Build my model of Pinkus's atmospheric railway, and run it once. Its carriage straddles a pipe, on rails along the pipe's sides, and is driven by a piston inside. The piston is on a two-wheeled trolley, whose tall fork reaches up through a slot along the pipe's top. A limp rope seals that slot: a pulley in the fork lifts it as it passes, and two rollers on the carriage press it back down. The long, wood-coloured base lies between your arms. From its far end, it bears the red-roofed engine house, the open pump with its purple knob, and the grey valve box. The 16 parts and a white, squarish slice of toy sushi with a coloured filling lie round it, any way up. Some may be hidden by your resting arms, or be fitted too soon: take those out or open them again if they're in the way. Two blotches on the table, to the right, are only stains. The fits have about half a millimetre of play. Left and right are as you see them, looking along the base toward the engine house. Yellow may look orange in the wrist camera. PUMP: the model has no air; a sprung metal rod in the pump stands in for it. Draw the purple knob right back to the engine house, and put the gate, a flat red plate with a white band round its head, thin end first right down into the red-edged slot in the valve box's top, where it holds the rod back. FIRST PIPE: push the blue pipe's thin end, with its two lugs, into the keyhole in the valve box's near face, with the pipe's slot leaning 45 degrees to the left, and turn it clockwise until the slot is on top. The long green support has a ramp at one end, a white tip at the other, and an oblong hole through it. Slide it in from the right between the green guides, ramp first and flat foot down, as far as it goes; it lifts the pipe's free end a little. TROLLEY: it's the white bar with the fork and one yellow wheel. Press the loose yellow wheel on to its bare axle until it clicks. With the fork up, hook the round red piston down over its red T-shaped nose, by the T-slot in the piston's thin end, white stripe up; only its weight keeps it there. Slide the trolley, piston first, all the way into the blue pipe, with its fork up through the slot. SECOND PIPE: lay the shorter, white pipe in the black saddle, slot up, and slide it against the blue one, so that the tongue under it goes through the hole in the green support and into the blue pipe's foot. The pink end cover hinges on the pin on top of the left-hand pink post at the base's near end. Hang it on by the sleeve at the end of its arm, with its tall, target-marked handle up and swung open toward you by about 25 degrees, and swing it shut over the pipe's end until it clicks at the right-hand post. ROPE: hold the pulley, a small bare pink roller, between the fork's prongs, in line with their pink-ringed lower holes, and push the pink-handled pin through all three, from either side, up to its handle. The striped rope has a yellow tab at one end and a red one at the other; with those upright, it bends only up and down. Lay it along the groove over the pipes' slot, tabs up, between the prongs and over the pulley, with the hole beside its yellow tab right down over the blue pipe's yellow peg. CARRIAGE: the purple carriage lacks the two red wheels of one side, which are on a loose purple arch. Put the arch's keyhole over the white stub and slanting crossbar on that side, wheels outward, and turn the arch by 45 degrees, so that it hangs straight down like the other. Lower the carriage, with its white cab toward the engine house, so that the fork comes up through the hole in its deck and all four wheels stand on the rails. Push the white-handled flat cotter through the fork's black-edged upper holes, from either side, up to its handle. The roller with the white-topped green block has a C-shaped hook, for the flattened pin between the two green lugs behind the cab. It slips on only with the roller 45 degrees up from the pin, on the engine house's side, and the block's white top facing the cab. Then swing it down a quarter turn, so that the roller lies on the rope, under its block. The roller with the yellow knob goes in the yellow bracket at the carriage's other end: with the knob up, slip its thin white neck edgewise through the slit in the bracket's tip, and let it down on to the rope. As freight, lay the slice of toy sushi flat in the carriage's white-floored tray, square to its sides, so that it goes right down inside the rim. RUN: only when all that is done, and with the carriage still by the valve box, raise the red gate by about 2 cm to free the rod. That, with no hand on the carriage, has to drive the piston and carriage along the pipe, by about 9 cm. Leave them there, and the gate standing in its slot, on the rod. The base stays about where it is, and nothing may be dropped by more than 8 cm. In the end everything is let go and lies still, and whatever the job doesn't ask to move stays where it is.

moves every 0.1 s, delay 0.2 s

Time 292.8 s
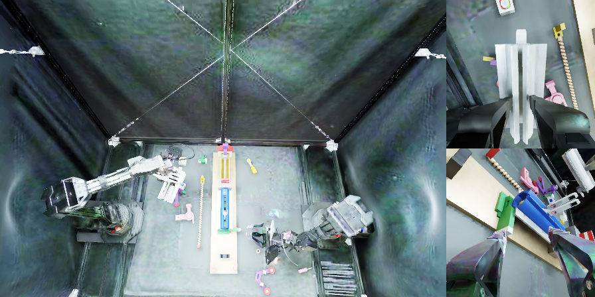C563 R532781291408532522488423562048 L448760340502600507406499534021

L516497489500499499490
L516497489
L516497488
L516496488501499499490
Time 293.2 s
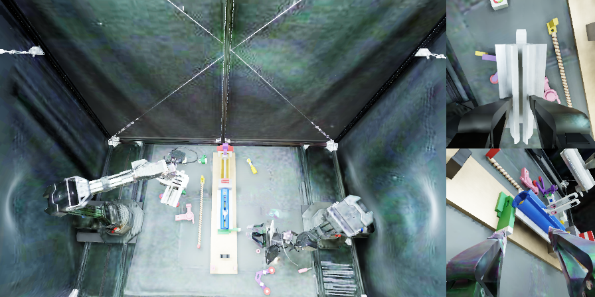C563 R532781291408532522488423562048 L452760335502600507405499532021

L516496488
L516497488
L516497489500499499490
L516497489
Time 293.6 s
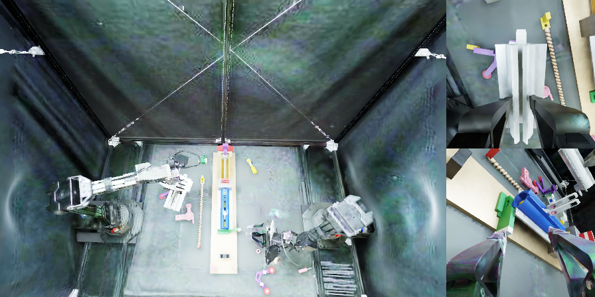C563 R532781291408532522488423562048 L455760331502600506405500530021

L515497488
L516497487501499499490
L516497487
L516496487501499499490
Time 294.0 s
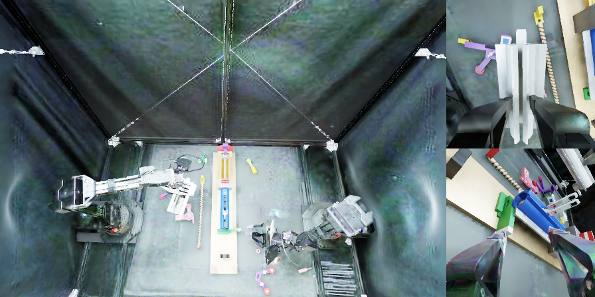C563 R532781291408532522488423562048 L459760326502600506404500529021

L516497488
L516497488500499500490
L516497488
L516496488500499499490
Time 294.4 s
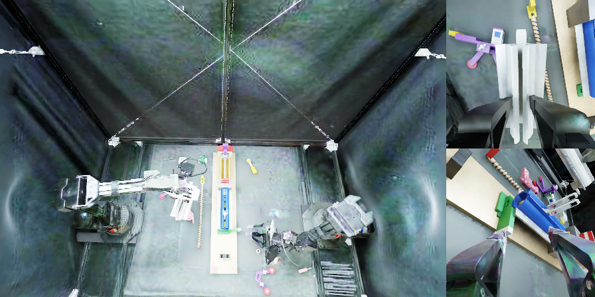C563 R532781291408532522488423562048 L463760322502600506404500527021

L516496487
L516496486500499499490
L515497486
L515497486500499499490
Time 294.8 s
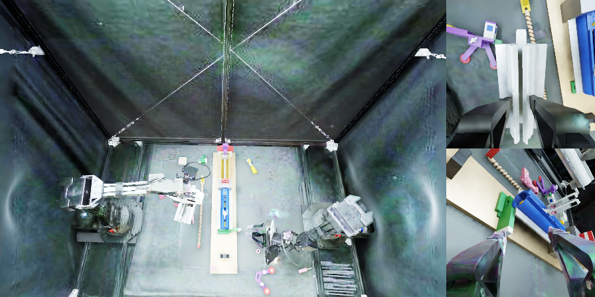C563 R532781291408532522488423562048 L467760317501600505403500526021

L515497486
L516496486501499499490
L516496486
L515497486500499499490
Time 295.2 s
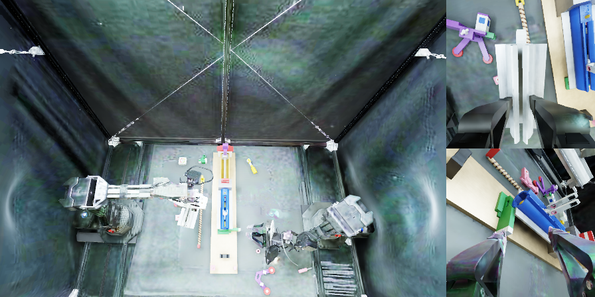C563 R532781291408532522488423562048 L470760313501600505403500524021

L516497486
L516496486500499498490
L516496486500499499490
L516496485
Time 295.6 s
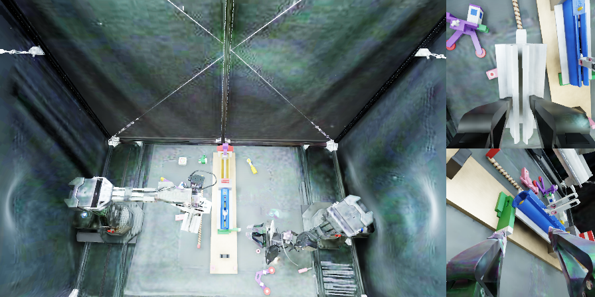C563 R532781291408532522488423562048 L474761308501600505402500522021

L515496485500499499490
L515497486
L515496486500498499490
L515496485
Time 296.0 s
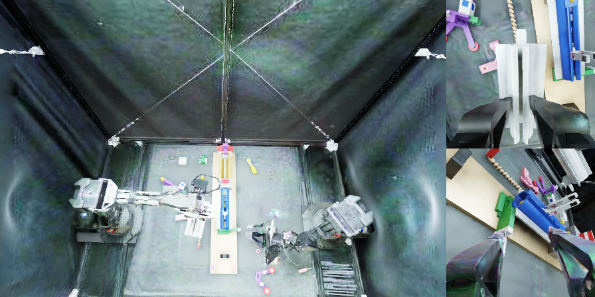C563 R532781291408532522488423562048 L478760304501600504402500521021

L515496485
L515496484500499498490
L515496484
L515496485
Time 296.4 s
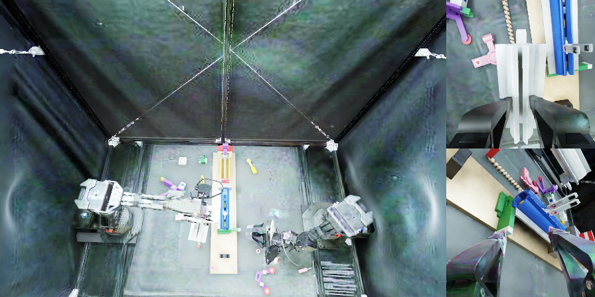C563 R532781291408532522488423562048 L482761299500600504402499519021

L514496485500499499490
L514496485
L514495485
L515495485500499498490
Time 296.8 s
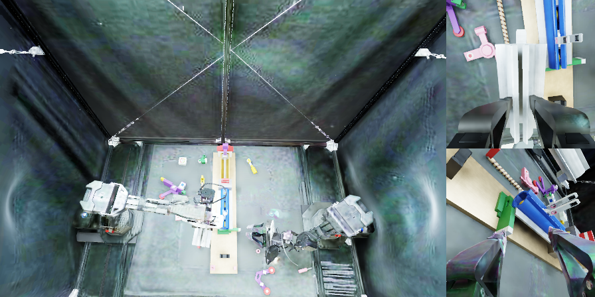C563 R532781291408532522488423562048 L485761294500600504401500517021

L515495485
L515495484500499498490
L514495484500499499490
L514495484
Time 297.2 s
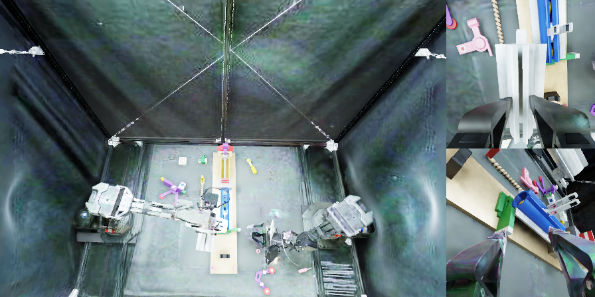C563 R532781291408532522488423562048 L489761290500600504401500515021

L514495484499499499490
L514495485
L514495485500498498490
L514495484
